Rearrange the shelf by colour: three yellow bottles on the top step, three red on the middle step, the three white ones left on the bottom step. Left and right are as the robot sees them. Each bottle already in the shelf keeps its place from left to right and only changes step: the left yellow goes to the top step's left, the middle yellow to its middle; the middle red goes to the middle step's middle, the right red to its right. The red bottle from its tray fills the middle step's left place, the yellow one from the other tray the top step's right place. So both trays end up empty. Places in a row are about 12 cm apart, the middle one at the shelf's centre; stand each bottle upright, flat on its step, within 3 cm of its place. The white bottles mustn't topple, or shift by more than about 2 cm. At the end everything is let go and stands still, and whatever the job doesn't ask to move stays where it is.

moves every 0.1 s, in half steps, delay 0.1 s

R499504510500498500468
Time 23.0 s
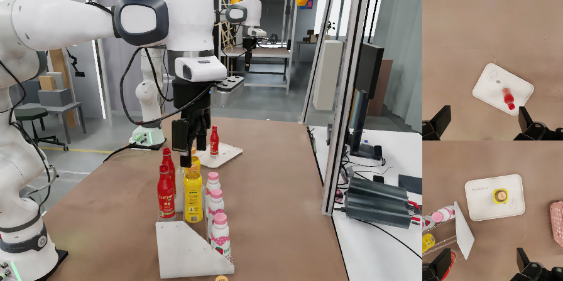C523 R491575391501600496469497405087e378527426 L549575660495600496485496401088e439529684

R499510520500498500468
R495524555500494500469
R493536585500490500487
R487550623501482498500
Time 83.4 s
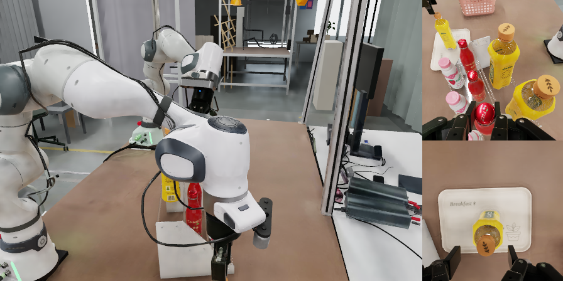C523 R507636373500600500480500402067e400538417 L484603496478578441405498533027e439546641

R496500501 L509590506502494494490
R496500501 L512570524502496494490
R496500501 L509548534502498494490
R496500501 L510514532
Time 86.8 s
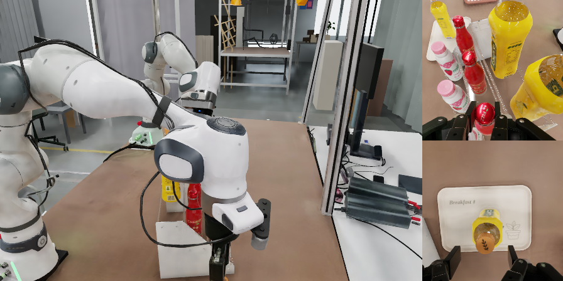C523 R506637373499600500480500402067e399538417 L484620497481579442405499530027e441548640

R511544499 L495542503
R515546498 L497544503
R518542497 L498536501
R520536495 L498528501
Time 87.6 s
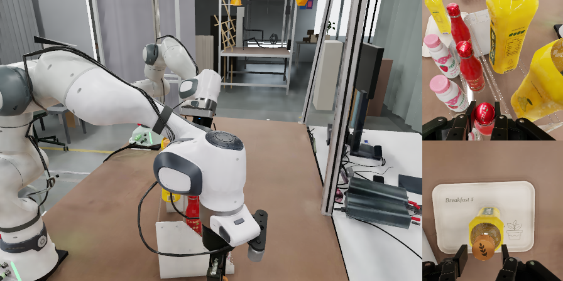C523 R505643373498600500480500402050e400538417 L484627497480579442405498531027e442550638

R519514497499500498460 L498500506498498499529
R519514497499500498470 L500486508499498498520
R519512497499500498471 L501466511499500498507
R519512497499500498471 L502446515
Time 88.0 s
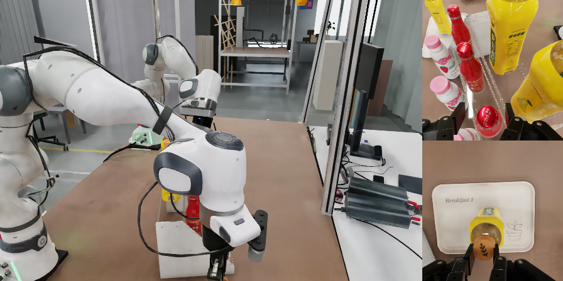C523 R505644373499600500480500402029e400539417 L484626496480579442405498531056e442549638

R517496498501500498471 L507436541
R513478499 L512434570
R505438505 L509438589
R497398512 L501446602
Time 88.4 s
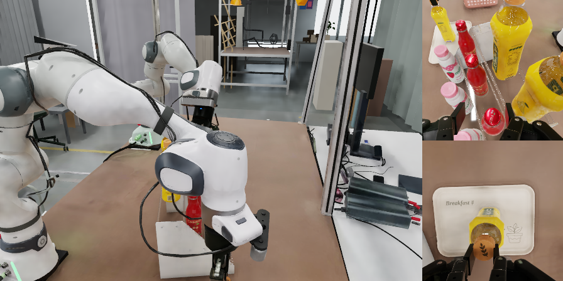C523 R507643373500600499480499402029e400539417 L486616498480578440405500531056e441546642

R469362543 L489460594
R443338573501498502490 L482474582
R419326598499494502490 L479494561
R404324609498490501490 L482506543
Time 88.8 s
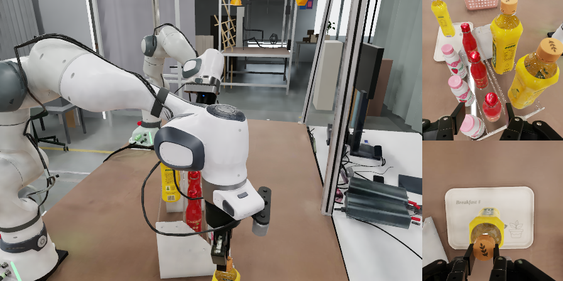C523 R506628378501600501481501402029e396535419 L488607508480578440405500531056e438540649

R393334610497486503490 L485514531
R384344605495484503490 L489516526
R386352599493482504490 L492516523
R387356596493480504490 L494512523
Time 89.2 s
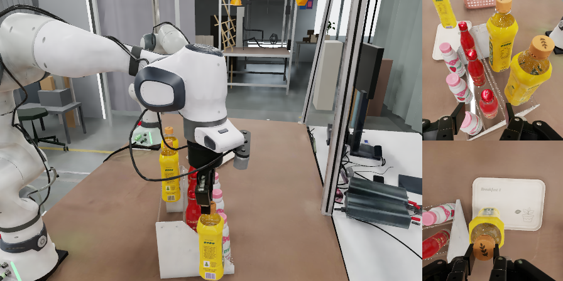C523 R496603395501600503489503401029e380528425 L486607510480578441405499531056e437538651

R391370597491480504490 L494510521
R394382598491480504490 L496504515
R396416606491482504490 L497500510
R398446615491482504490
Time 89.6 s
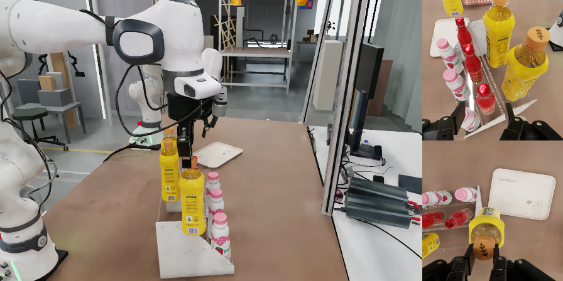C523 R485584413501600504500504400029e367525430 L485609512480579442405499531056e437537652

R407482620491488502490
R417506622491490502490 L504502495
R432534597493494502490 L504502495
R447552573 L504502495
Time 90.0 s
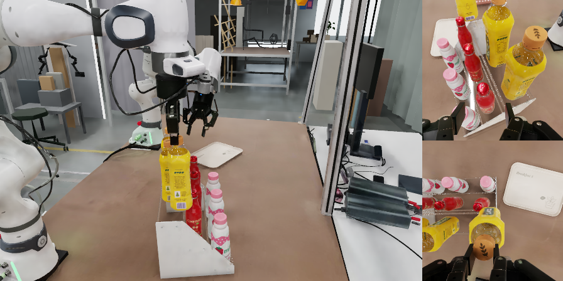C523 R475580433500600502508502400029e358524433 L485608513480579442405499531056e436537653

R462558533 L504502495
R472558505 L504502495
R475536493 L504502495
R475514491 L504502495
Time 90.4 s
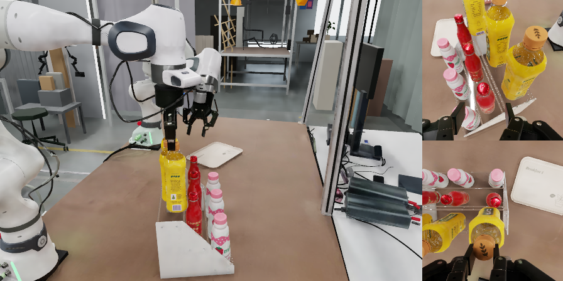C523 R473589440498600500510501401029e354524434 L485608513481579442405499531056e436537653

R477496492 L504502495
R477488492 L504502495
R477486492 L504502495
R479490492 L502500494
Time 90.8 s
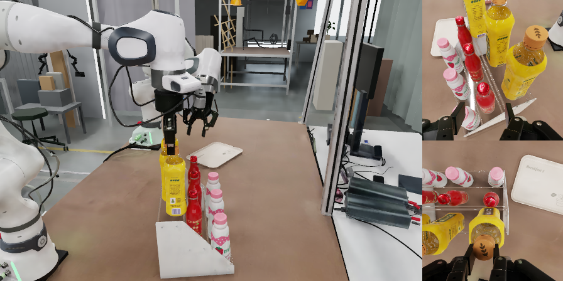C523 R472591439498600500510500400029e353524434 L485609513481579442405499531056e436537653

R485494496 L502498494
R490500497 L501496496
L501498496
R504504501
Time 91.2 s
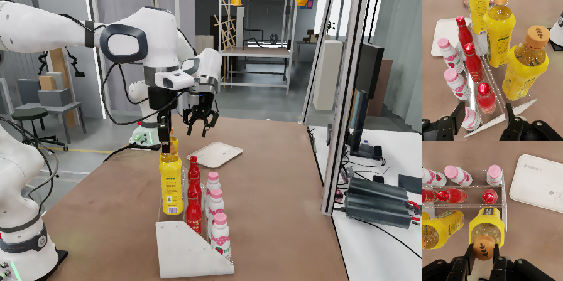C523 R469589439500600500509500400029e350524434 L486609512481579441405499531056e436537652

R508504502
R508502500
R508500500
R507502498
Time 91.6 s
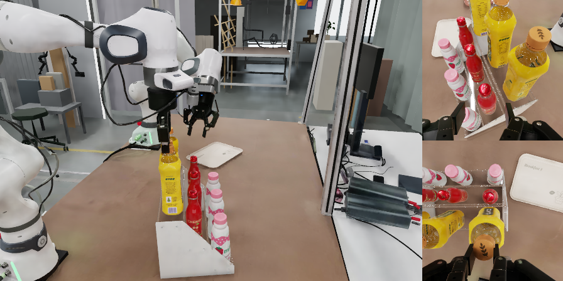C523 R469590439500600500509500400029e349524434 L486609512481579441405499531056e436537652

R507502498
R507502498
R507500498
R505498497
R504496499
R502494499
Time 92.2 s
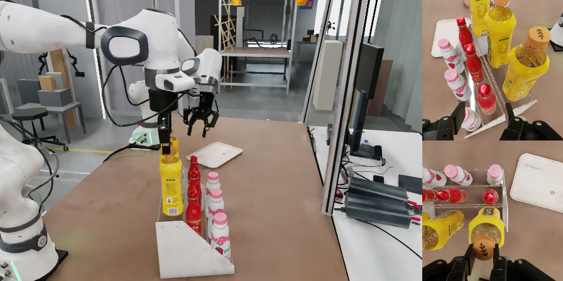C523 R469590439500600500509500400029e350524434 L486609512481579441405499531056e436537652

R502496499
hold
hold
hold
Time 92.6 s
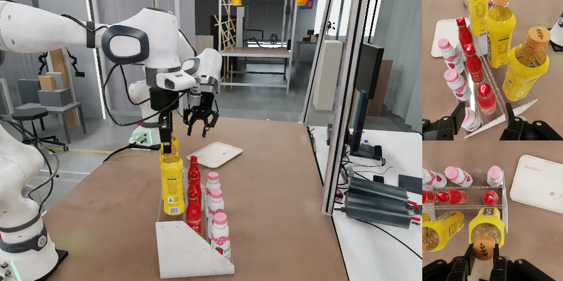C523 R470590439500600500509500400029e350524434 L486609512480579441405499531056e436537652

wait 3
R492500500
R486502498
R484506498499500504490
R480512499
R482522499
R485532500
